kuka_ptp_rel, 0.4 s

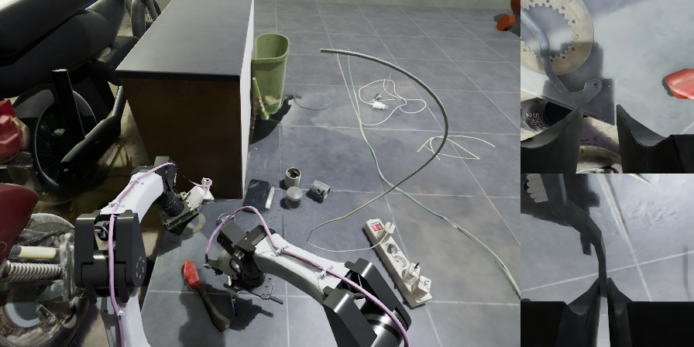R joints 46 103 72 -59 0 -23, 211 -30 70, 0 1 -100, 94 -35 0, 5. L joints 4 118 94 -60 15 62, 400 245 73, 11 -25 -96, -86 -51 3, 30. Camera -44 -3 821, 68 0 -74, 3 -100 3

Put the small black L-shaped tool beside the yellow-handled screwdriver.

R: PTP_REL {A1 -5.70, A2 -4.30, A3 -5.11, A4 1.26, A5 0.15, A6 9.68}
R: GRIP(0.0)
L: PTP_REL {A1 -4.31, A2 -4.67, A3 -7.62, A4 -0.79, A5 -3.69, A6 11.97}
L: GRIP(36.2)
